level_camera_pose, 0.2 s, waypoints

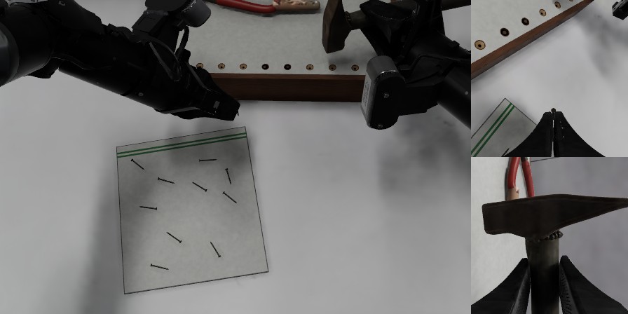R 103 586 459, -55 20 81, 3 -96 26, 21. L -65 611 369, 68 73 3, 59 -52 -61, 0. Camera 707, -8 89 45, 100 9 0
R526646365445520581503404526021 L484653342568573503559448439000

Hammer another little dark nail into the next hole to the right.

R526646365445520581503404526000 L489654348570571510551461424000
